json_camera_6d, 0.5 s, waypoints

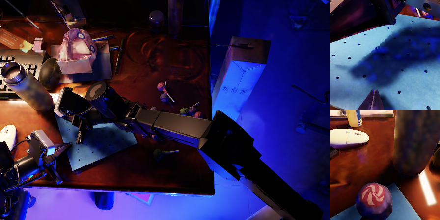R -279 20 771, -89 8 45, 13 -90 42, 3. L -278 103 777, 70 -40 59, 66 68 -32, 0. Camera 766, 0 -41 -91
{"right": {"position": [-0.279, 0.020, 0.771], "rotation": [-0.434, -0.431, -0.791, 0.128, -0.899, 0.420], "gripper": 0.003}, "left": {"position": [-0.278, 0.103, 0.777], "rotation": [0.272, -0.617, -0.739, 0.662, 0.677, -0.322], "gripper": 0.000}}

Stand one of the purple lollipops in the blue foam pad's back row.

{"right": {"position": [-0.285, 0.018, 0.771], "rotation": [-0.428, -0.429, -0.796, 0.123, -0.900, 0.419], "gripper": 0.000}, "left": {"position": [-0.278, 0.106, 0.781], "rotation": [0.275, -0.632, -0.725, 0.666, 0.669, -0.331], "gripper": 0.000}}
